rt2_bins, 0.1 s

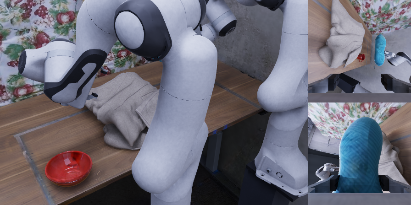R 544 -219 293, 17 91 -39, 18 -41 -89, 72. L 445 227 317, 6 -84 -55, 9 -54 84, 78. Camera -455 628 856, 69 -49 -54, -58 -82 0

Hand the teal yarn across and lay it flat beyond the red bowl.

0 126 134 128 129 129 126 151 129 123 128 126 128 127 2
